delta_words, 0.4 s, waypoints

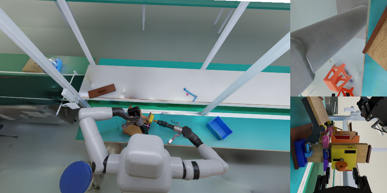R 140 1054 325, -94 0 35, 0 -100 0, 50. L 35 1007 187, 38 70 -60, 12 61 79, 24. Camera 1196, 1 87 49, 100 -2 0

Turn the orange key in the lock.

R left 26 away 11 tipaway 1 tipleft 1 open 1 L right 0 tipaway 0 open 1
